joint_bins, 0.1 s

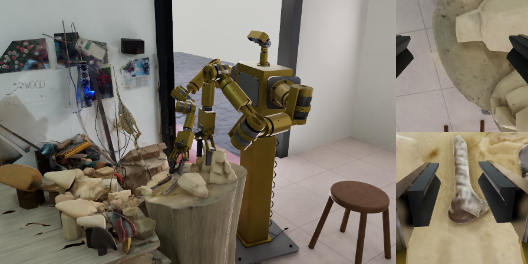R joints -33 97 35 -58 28 50 34, 516 195 76, 47 64 -61, 64 -72 -26, 36. L joints -5 52 -31 -89 -90 124 -69, 455 417 217, 6 1 -100, 5 -100 0, 81. Camera 939 1677 841, -32 -88 -34, -94 34 0

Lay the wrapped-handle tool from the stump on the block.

129 123 121 102 114 153 144 101 128 128 128 128 128 128 128 231
